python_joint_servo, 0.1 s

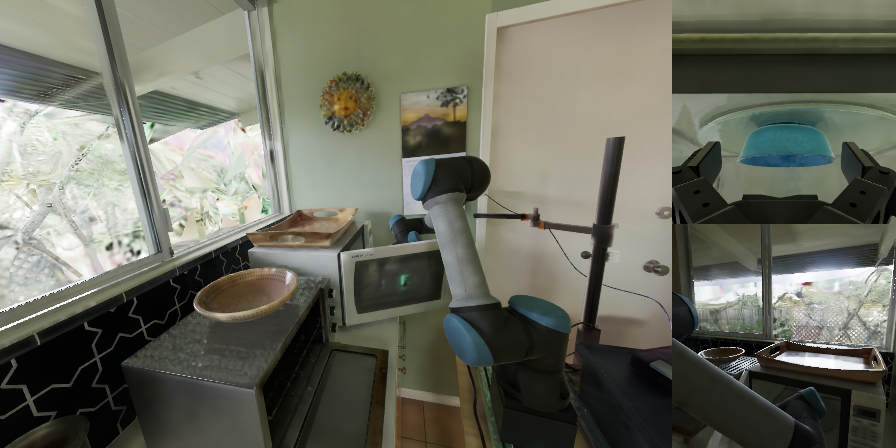R joints -242 -58 94 23 42 -51, 535 -331 121, 82 4 -57, -5 100 0, 85. Camera 228 660 597, 37 -90 -22, -93 -37 -7
arm.servo_j([-4.225, -1.015, 1.635, 0.408, 0.731, -0.888])
arm.gripper.move(0.085)

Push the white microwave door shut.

arm.servo_j([-4.227, -1.019, 1.636, 0.412, 0.730, -0.892])
